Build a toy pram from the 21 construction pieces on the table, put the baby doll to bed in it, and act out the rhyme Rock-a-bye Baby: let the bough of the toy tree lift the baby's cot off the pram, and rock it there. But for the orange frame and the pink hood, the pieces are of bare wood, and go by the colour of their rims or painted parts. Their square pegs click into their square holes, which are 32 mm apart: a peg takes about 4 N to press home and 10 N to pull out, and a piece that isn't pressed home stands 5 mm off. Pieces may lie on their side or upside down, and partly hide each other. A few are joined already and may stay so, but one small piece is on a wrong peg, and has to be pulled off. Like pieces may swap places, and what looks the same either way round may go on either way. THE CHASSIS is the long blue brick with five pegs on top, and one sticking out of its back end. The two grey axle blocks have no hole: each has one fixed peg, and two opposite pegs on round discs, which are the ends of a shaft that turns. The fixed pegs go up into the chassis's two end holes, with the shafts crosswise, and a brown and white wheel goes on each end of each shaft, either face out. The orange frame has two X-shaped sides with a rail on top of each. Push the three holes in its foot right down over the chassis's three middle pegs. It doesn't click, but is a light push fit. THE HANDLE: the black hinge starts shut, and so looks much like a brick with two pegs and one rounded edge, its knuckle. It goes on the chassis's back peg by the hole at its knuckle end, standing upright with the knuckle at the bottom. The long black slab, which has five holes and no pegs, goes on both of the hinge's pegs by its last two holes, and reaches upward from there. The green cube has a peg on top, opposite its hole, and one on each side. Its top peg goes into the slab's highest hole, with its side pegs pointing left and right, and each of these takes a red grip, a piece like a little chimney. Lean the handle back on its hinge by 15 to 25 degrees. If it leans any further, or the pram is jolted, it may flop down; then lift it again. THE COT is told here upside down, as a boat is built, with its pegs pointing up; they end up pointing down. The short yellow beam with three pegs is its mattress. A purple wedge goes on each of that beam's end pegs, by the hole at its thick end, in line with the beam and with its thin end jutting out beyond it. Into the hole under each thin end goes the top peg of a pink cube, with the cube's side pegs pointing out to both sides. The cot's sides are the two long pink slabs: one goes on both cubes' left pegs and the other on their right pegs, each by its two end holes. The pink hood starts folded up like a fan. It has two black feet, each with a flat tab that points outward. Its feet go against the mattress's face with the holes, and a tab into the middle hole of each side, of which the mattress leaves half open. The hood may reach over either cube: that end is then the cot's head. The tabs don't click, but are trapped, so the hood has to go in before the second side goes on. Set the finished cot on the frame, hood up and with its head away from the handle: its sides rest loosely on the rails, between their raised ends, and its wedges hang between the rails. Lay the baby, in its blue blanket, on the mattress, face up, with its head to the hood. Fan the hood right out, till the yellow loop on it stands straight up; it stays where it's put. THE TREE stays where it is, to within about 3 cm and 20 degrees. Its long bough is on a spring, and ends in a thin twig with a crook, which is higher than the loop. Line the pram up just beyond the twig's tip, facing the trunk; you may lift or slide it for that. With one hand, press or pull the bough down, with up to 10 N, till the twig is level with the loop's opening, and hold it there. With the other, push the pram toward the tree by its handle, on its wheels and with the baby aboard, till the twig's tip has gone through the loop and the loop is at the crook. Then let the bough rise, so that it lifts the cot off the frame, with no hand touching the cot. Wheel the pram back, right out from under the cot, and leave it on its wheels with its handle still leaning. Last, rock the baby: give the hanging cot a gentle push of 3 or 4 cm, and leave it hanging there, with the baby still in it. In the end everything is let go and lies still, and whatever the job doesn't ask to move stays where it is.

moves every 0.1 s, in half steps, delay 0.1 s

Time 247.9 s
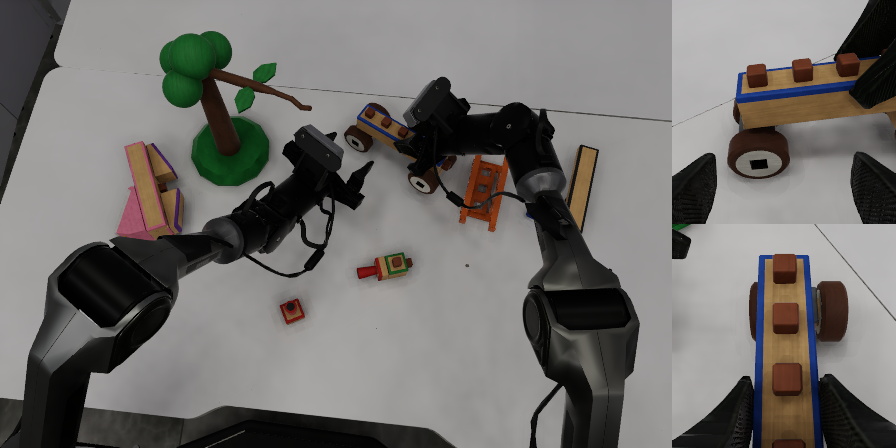C570 R530696359444573538558502581031 L509696354557540572577506436070

R502484514508504501490
R502486510506502501490
R499488506
R498490502
R498492502
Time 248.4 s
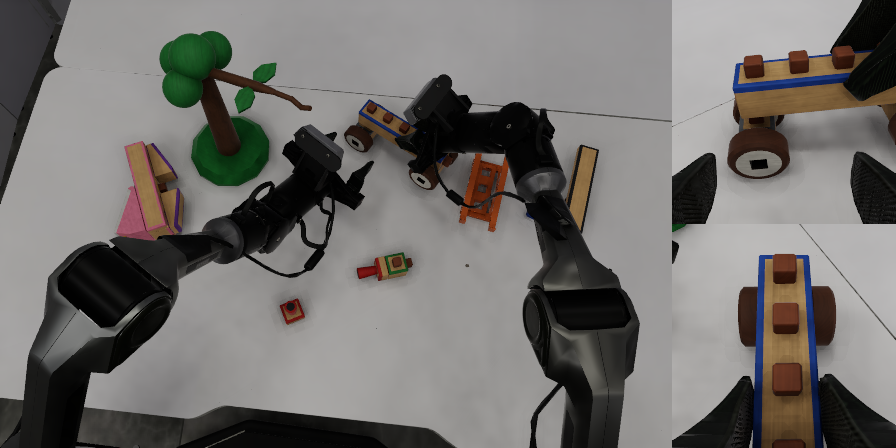C570 R531696361445573541559500581031 L509696354557540572577506436070

R498494502
R500496502
hold
hold
hold
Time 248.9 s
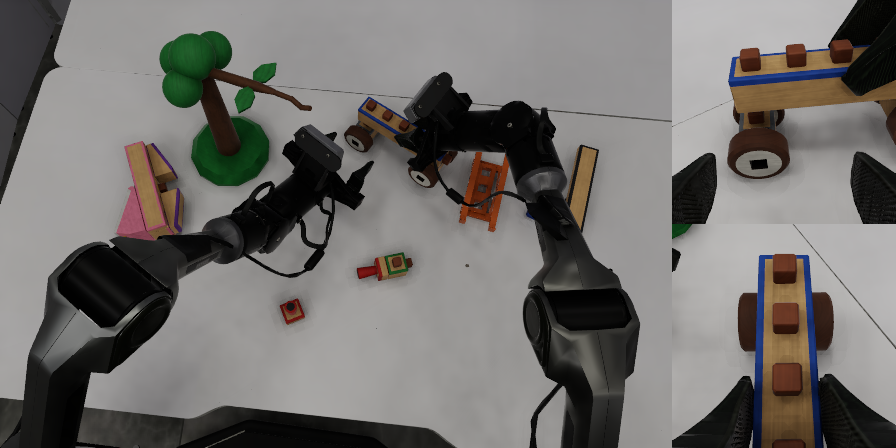C570 R530695362444572542559499580031 L509696354557540572577506436070

hold
R502506502
R503512504500500502490
R503516506501500504490
R503522506499500506490
R503526504
R507526503
R508522501
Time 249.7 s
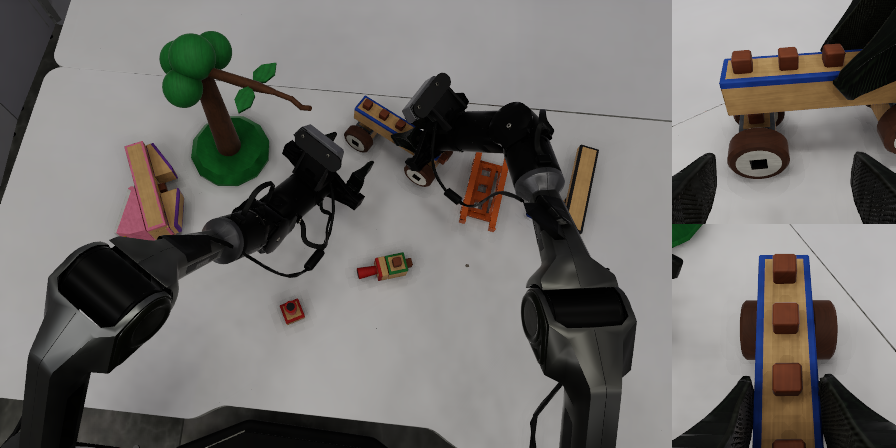C570 R529696362442570542558500581031 L509696354557540572577506436070

R511516502
R510514500
R510514500
R510514500
R510514500
R508514501
R504510499
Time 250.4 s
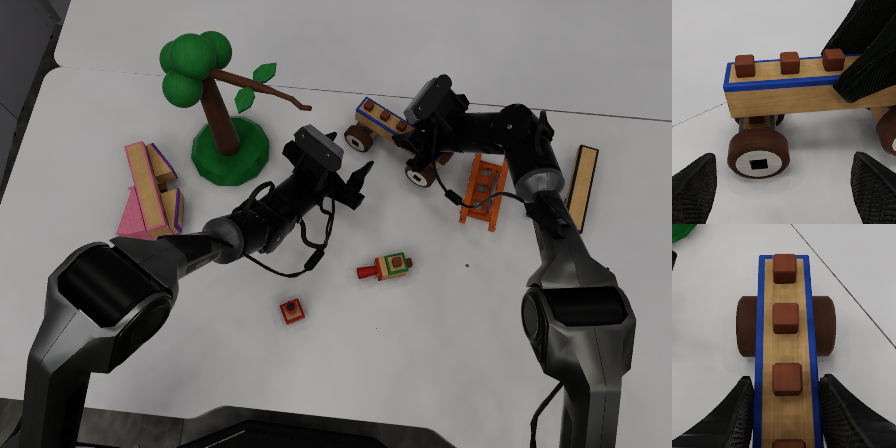C570 R530697362442570542559500581031 L509696354557540572577506436070

R502506500
R500502498
hold
R500504498
R500508498
R500508500
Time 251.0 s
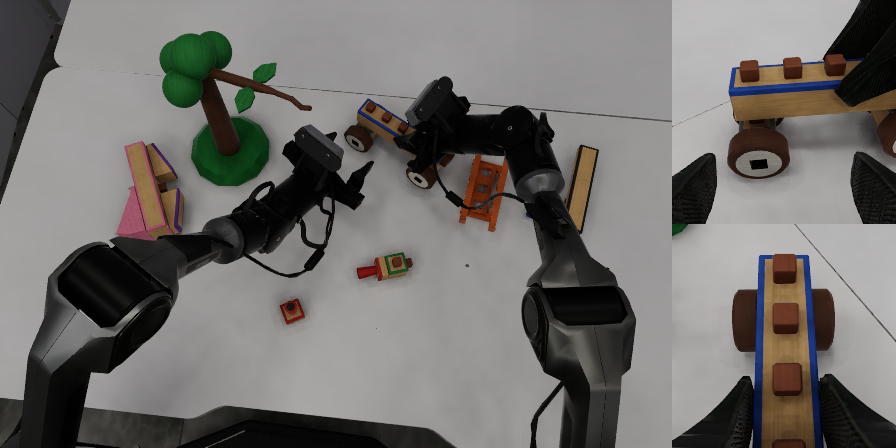C570 R530698362442570542559501581031 L509696354557540572577506436070

R500510500
R496510499497500496490
R494508499497500494490
R494504499497500494490
R494502499
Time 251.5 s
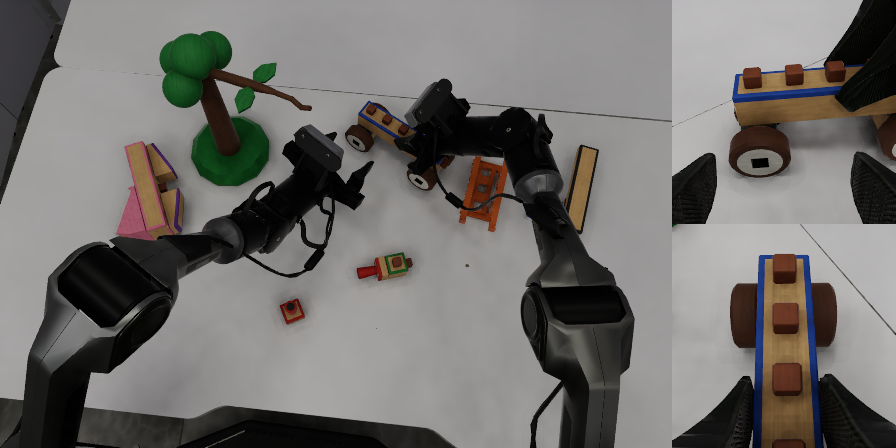C570 R531700363443571542559500580031 L509696354557540572577506436070

R494502499
R493502497
R493502497
R493502497
R493502497
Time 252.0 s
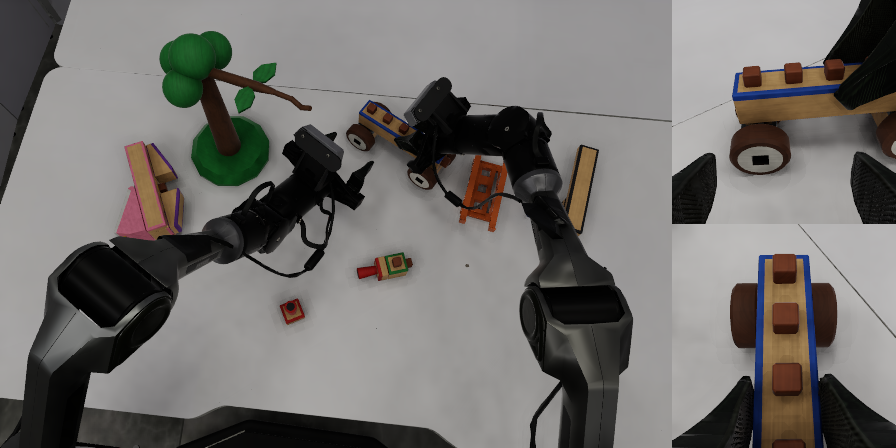C570 R531700363444572542560500580031 L509696354557540572577506436070

R495502497
R495502497
R497502496
R497502496
R498502498
hold
R499508496498498500490
R501516494496498499490
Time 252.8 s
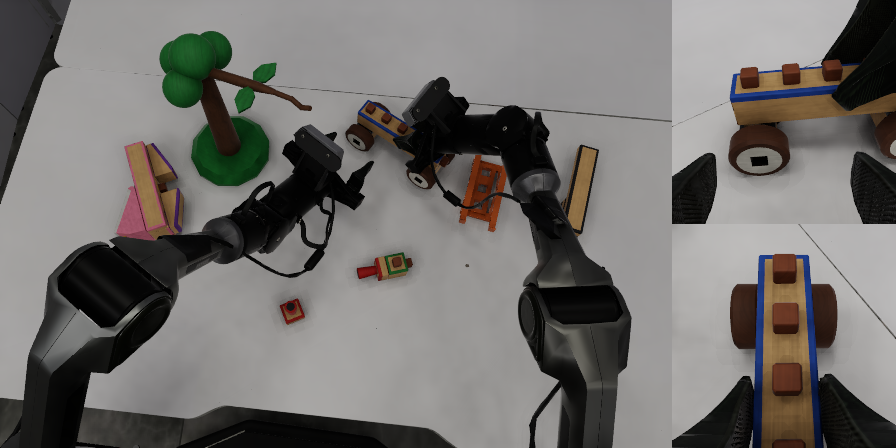C570 R530700363444572542560500580031 L509696354557540572577506436070

R501524492
R502530489494498499490
R502534489492498499490
R502540488491498497490
R503546483489498498490
R503552481488498498490
R505560479487496496490
R505562479487496496490
R504566477485496496490
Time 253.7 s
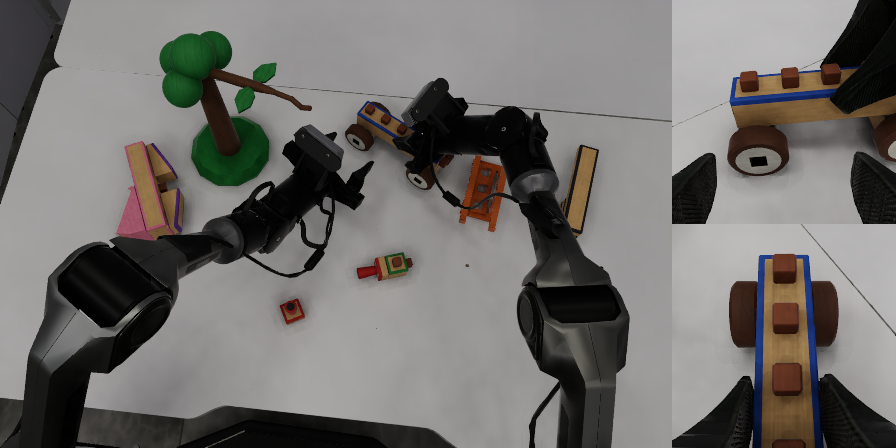C570 R530701363444572541560500580031 L509696354557540572577506436070

R504568475485496496490
R506574473483496495490
R505582469483496495490
R505584469481496495490
R507592467479494495490
R506598463479494493490
R508604460477494494490
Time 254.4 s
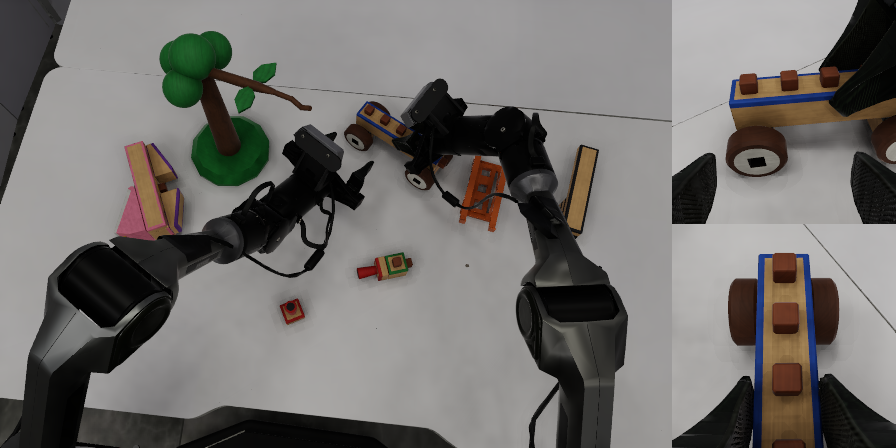C570 R530701363444572541559500581031 L509696354557540572577506436070

R509612458474494492490
R509612458474494492490
R511618454474494492490
R512626451472494490490
R514634447470494491490
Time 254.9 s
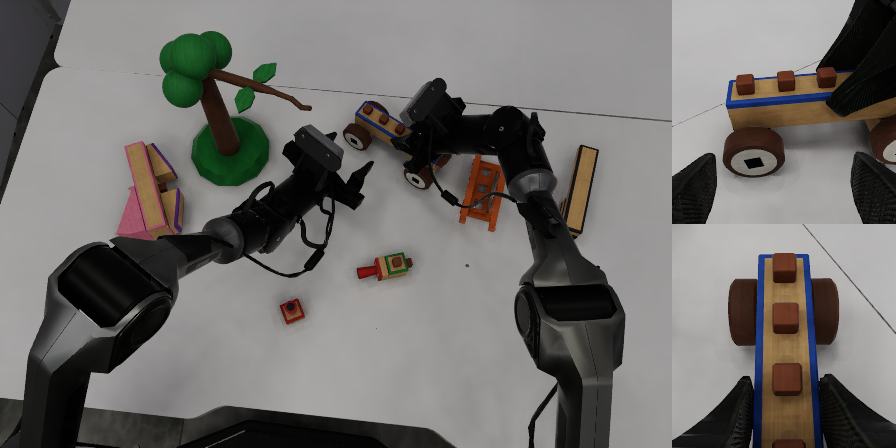C570 R529701363444572541559500581031 L509696354557540572577506436070

R514640445468494491490
R514638445468494491490
R514638445468494491490
R514638445468494489490
R514630447470494491490
R514622449472494490490
R514616451474494492490
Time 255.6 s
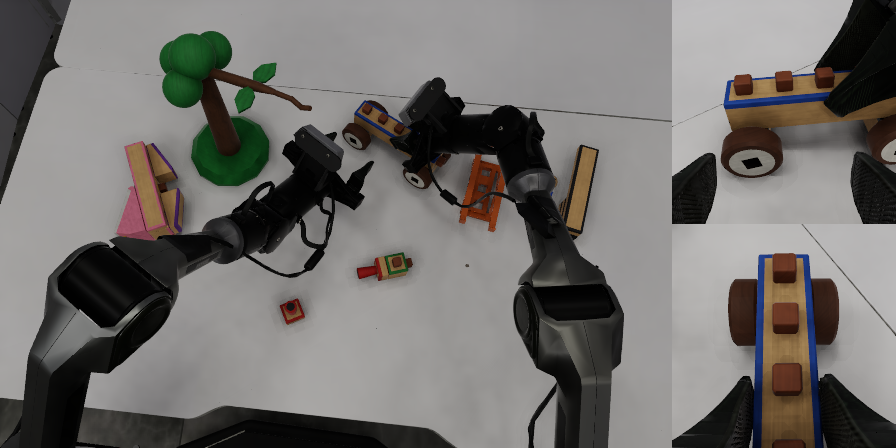C570 R529701364444572541559500581031 L509696354557540572577506436070

R513608455476496492490
R514600459478496491490
R514592461479496493490
R512586464481496493490
R511580466483496495490
R511574468483498495490
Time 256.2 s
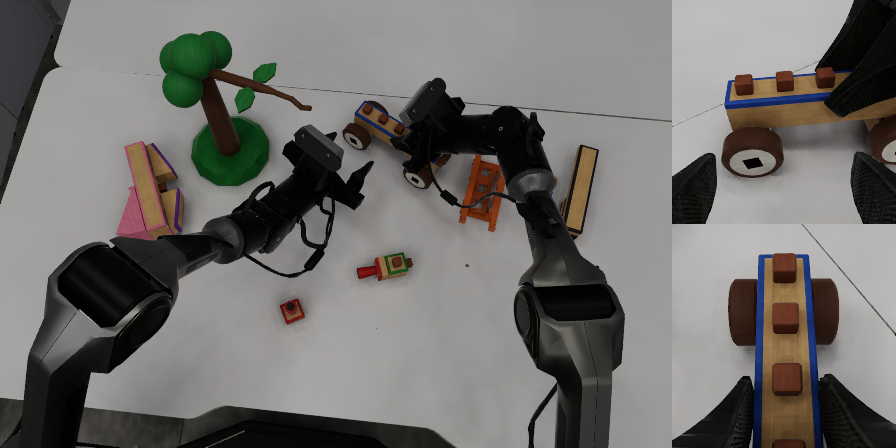C570 R529701364444572541559500581031 L509696354557540572577506436070

R511568470483498495490
R510562474485498496490
R510556476485498496490
R509548478488498498490
R509542480489498498490
R509536482491500497490
R508528485491500497490
R508522489494500499490
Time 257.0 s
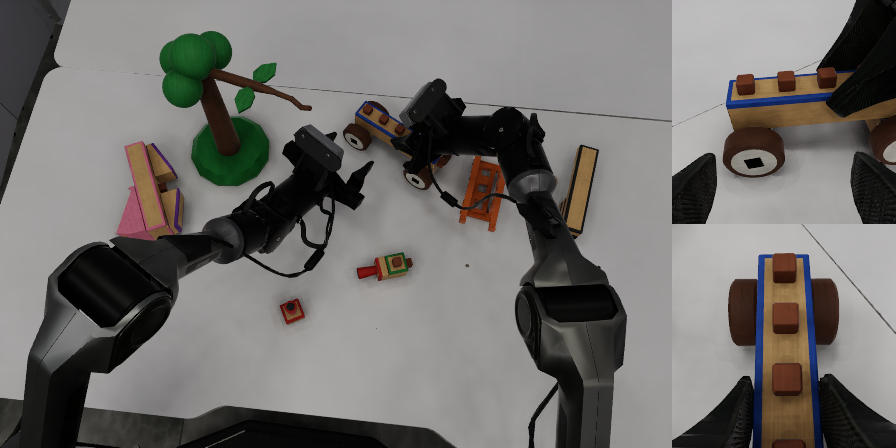C570 R529701363444572542560500580031 L509696354557540572576506436070

R507520491
R508520489
R506520489
R506522489
R508522489
R508522489
R508522489
R507520491
R503520491
R501518492
